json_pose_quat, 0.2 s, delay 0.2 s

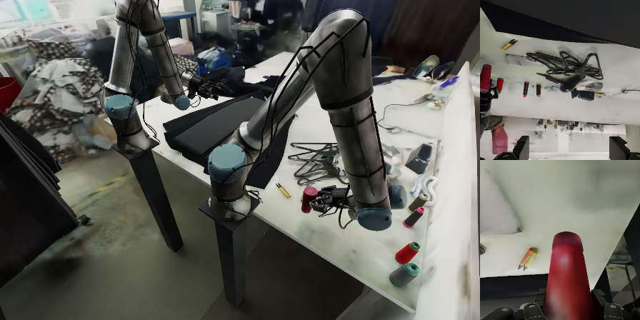R 258 -510 135, 0 79 -62, -100 0 1, 49. L 427 105 352, 32 -89 -31, 94 35 -4, 82. Camera -368 -633 847, 60 46 -66, 61 -79 -1
{"right": {"position": [0.258, -0.510, 0.135], "rotation": [0.308, -0.634, 0.637, 0.311], "gripper": 0.049}, "left": {"position": [0.427, 0.105, 0.352], "rotation": [0.472, 0.451, 0.674, -0.347], "gripper": 0.082}}

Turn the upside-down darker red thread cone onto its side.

{"right": {"position": [0.258, -0.510, 0.140], "rotation": [0.308, -0.635, 0.637, 0.311], "gripper": 0.009}}
